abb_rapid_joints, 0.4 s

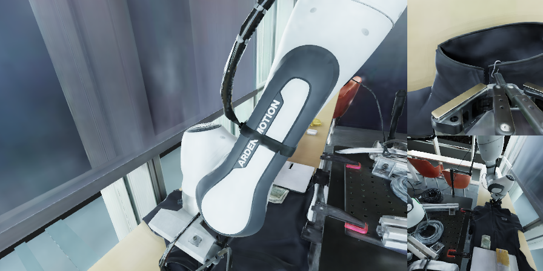R joints 37 55 -4 -100 26 157 99, 550 347 -123, 2 14 -99, 100 0 2, 0. Camera 332 572 351, 56 -72 -41, -81 -58 -9
MoveAbsJ [36.7,54.7,-4.5,-99.7,26.4,157.5,99.4], vmax, fine, tool0;
g_MoveTo 0.0;

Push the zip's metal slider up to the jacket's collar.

MoveAbsJ [38.7,49.0,-7.3,-102.2,25.2,151.8,101.3], vmax, fine, tool0;
g_MoveTo 40.4;
